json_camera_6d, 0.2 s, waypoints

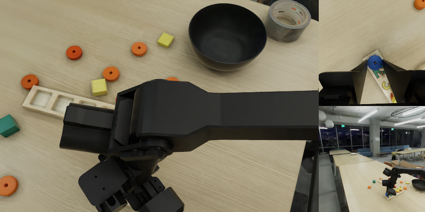R -57 143 496, -24 59 77, -61 -71 36, 33. Camera 549, -1 -45 -89
{"arm": {"position": [-0.057, 0.143, 0.496], "rotation": [-0.758, 0.379, -0.531, -0.606, -0.711, 0.357], "gripper": 0.033}}

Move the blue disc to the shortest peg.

{"arm": {"position": [-0.057, 0.144, 0.498], "rotation": [-0.759, 0.378, -0.530, -0.605, -0.711, 0.358], "gripper": 0.027}}
